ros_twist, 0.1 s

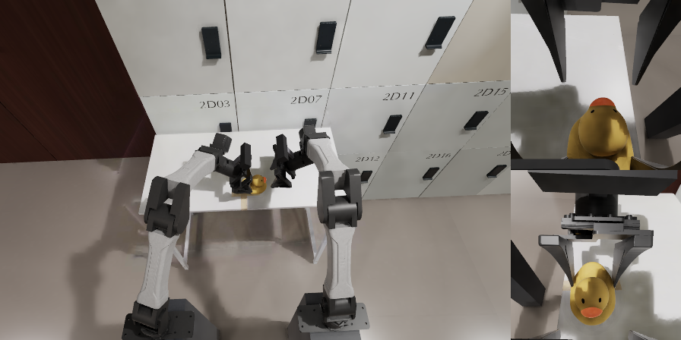R 453 -113 110, 3 84 -54, 100 -3 1, 74. L 454 -24 65, -2 -78 -62, -100 0 3, 61. Camera -123 -47 987, 57 0 -82, -4 -100 -3

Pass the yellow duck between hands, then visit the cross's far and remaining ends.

right_twist: {linear: {x: -0.045, y: -0.150, z: 0.051}, angular: {x: 0.00, y: 0.06, z: -1.06}}
right_gripper: {position: 0.074}
left_twist: {linear: {x: 0.076, y: 0.011, z: 0.033}, angular: {x: -0.16, y: -0.15, z: 0.76}}
left_gripper: {position: 0.020}
